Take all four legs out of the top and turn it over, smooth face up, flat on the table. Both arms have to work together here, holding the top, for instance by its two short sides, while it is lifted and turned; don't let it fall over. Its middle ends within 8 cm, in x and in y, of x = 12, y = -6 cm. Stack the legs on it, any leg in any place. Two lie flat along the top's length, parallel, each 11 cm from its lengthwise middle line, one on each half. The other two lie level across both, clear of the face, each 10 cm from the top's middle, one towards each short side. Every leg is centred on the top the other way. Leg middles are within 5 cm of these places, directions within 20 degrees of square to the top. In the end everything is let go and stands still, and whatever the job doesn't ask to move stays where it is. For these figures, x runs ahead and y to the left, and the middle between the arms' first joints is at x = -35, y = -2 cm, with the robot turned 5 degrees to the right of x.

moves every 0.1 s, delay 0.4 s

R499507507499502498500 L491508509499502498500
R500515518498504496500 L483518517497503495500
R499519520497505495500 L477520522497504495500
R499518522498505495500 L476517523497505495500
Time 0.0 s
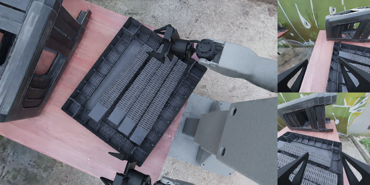C583 R510686324413538531532498595089e657673267 L468682206411534530532500595089e619675161

R498517521498505495500e488506510 L477519522496505495500
R498517521497505495500e488506512 L477519521496505495500
R498517522498504495500 L477519522497504495500
R499516523498504495500 L476519522497504495500
R499517522498505495500 L477519522497505495500
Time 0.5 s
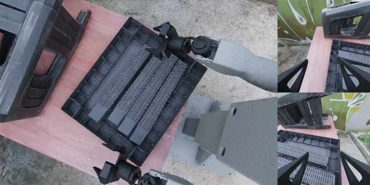C583 R509694331418546535539500592089e653675268 L458690215416543534538501592089e607679163

R498517521498505495500 L477519522496505495500
R498517521497505495500e486505511 L477519520496504495500
R498517520497505495500e487505512 L478519521496504495500
R499517521498504495500 L477519522497504495500
R499516524498504495500 L477519521497505495500
